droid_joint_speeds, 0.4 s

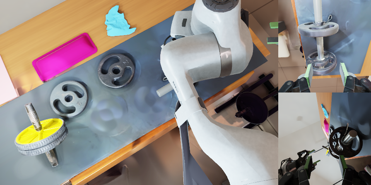R joints -75 24 32 -127 67 110 -33, 515 -479 194, 59 75 -28, -43 1 -90, 61. L joints 109 -52 -129 -66 -46 106 -112, 575 -213 233, 3 -13 -99, 100 0 3, 62. Camera 390 119 1005, 22 -14 -97, -53 -85 0

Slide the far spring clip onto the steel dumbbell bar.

[0.00, 0.02, 0.00, 0.01, 0.00, 0.00, 0.00, 0.30, -0.02, 0.01, 0.01, -0.02, 0.01, 0.03, -0.01, 0.29]
